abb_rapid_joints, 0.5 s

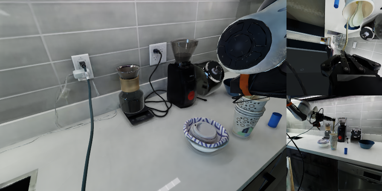R joints 6 -15 21 -145 -88 114 120, 526 28 317, 67 -71 -21, 69 70 -18, 4. Camera 85 400 429, 88 6 -47, 4 -100 -6
MoveAbsJ [5.7,-14.7,21.3,-145.4,-88.0,113.8,120.3], vmax, fine, tool0;
g_MoveTo 3.6;

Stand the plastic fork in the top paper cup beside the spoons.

MoveAbsJ [5.4,-5.5,21.4,-148.1,-94.9,111.7,135.7], vmax, fine, tool0;
g_MoveTo 0.2;
